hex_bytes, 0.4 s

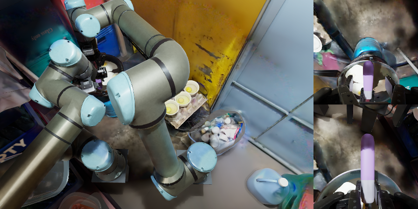R -317 708 583, 0 96 -27, -95 -9 -31, 25. L -287 653 485, -7 93 37, -95 5 -31, 59. Camera 1232, -2 88 48, 100 2 0

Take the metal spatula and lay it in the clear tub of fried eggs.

800800800800800800FFF8057F7A4C800800800513
